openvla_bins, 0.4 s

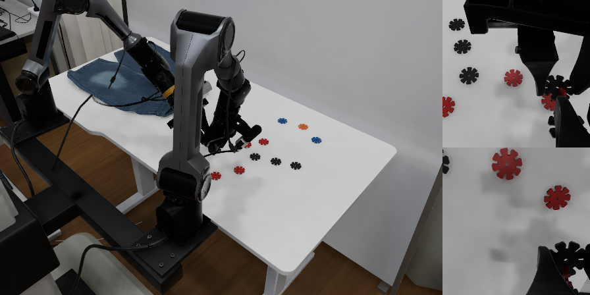R -12 -3 1063, -20 65 73, -61 50 -61, 31. L -49 -39 1065, 59 81 6, -62 50 -61, 19. Camera 794, 0 -76 -66

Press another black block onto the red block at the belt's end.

128 128 128 129 127 128 0 134 136 129 128 128 128 51
